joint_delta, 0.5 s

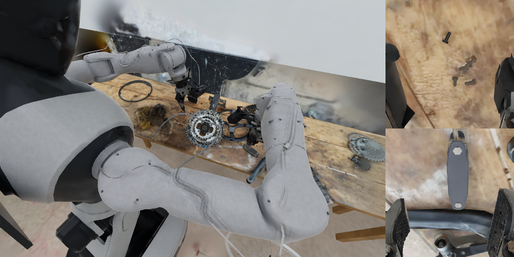R joints 25 -19 -18 -93 -1 -55 84, 407 -410 73, 1 4 -100, 97 -23 0, 60. L joints 8 -80 -19 -68 14 -46 -79, 458 -48 59, -5 -34 -94, -99 17 0, 61. Camera -41 -411 658, 51 34 -79, 55 -83 -1

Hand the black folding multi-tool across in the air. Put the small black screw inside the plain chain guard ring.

R469480488512429499469472 L508462518560536423521468
